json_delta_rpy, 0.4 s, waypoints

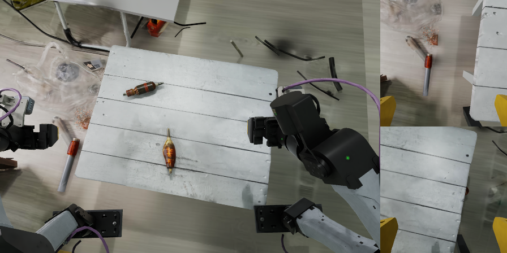R 235 -216 252, 50 0 -86, 2 -100 1, 93. L 259 423 148, 40 -6 -92, -8 -100 3, 93. Camera 60 6 874, 27 -2 -96, -3 -100 1

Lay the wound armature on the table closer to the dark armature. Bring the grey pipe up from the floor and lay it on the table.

{"right": {"position": {"x": -33.0, "y": 141.7, "z": -57.2}, "rotation": {"roll": 2.4, "pitch": -2.6, "yaw": -2.6}}, "left": {"position": {"x": -27.3, "y": 55.3, "z": -159.7}, "rotation": {"roll": 0.7, "pitch": 3.6, "yaw": -5.2}}}
